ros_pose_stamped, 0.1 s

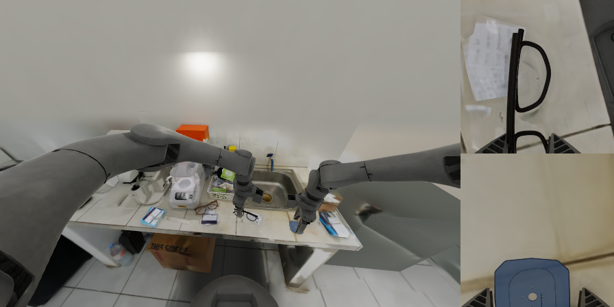R 422 -329 20, 1 0 -100, 96 -26 1, 67. L 458 -30 65, 0 0 -100, -94 35 0, 29. Base. Camera 51 24 712, 84 1 -54, 1 -100 0
right_pose: {position: {x: 0.4225, y: -0.3294, z: 0.0203}, orientation: {x: 0.795, y: 0.607, z: 0.004, w: 0.004}}
right_gripper: {position: 0.0675}
left_pose: {position: {x: 0.4579, y: -0.0297, z: 0.0652}, orientation: {x: -0.571, y: 0.821, z: 0.000, w: 0.000}}
left_gripper: {position: 0.0291}
base: {forward: 0.0000, left: 0.0000, turn_left: 0.000}

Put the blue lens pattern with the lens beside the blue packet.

right_pose: {position: {x: 0.4218, y: -0.3281, z: 0.0191}, orientation: {x: 0.795, y: 0.607, z: 0.004, w: 0.003}}
right_gripper: {position: 0.0684}
left_pose: {position: {x: 0.4571, y: -0.0293, z: 0.0661}, orientation: {x: -0.571, y: 0.821, z: 0.000, w: 0.000}}
left_gripper: {position: 0.0248}
base: {forward: 0.0001, left: -0.0001, turn_left: 0.000}
